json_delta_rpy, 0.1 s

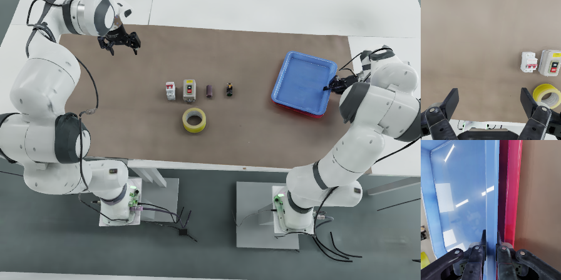R 527 -573 48, 21 57 -79, -26 -75 -61, 13. L 502 357 282, 1 0 -100, 9 -100 0, 89. Camera -183 -6 1142, 35 0 -94, 4 -100 2

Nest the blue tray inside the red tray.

{"right": {"position": {"x": -0.5, "y": 0.1, "z": 0.4}, "grip": 0.00}}
